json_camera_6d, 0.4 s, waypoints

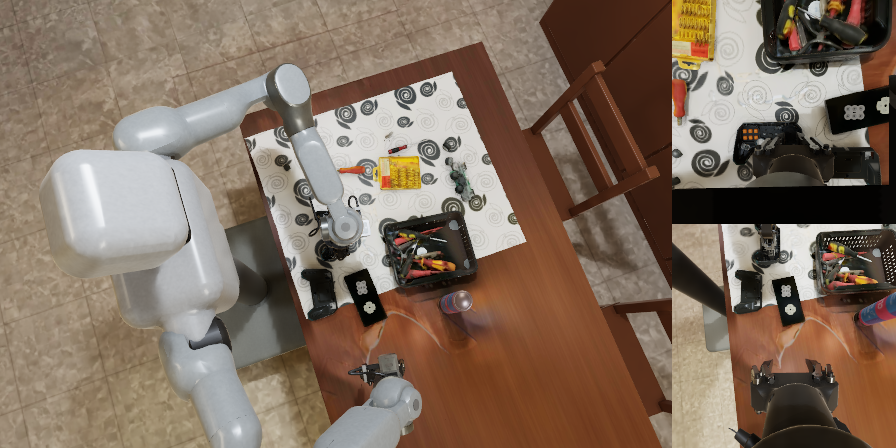R 114 368 1283, -4 2 100, 98 -17 4, 70. L 10 73 1457, 0 22 98, 17 96 -21, 26. Camera 1454, 0 -22 -98
{"right": {"position": [0.114, 0.368, 1.283], "rotation": [-0.174, -0.985, 0.014, 0.984, -0.173, 0.040], "gripper": 0.070}, "left": {"position": [0.010, 0.073, 1.457], "rotation": [0.985, -0.167, 0.041, 0.172, 0.962, -0.213], "gripper": 0.026}}

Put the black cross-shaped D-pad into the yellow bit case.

{"right": {"position": [0.115, 0.368, 1.283], "rotation": [-0.173, -0.985, 0.014, 0.984, -0.172, 0.041], "gripper": 0.070}, "left": {"position": [0.011, 0.061, 1.424], "rotation": [0.985, -0.167, 0.041, 0.172, 0.962, -0.213], "gripper": 0.022}}
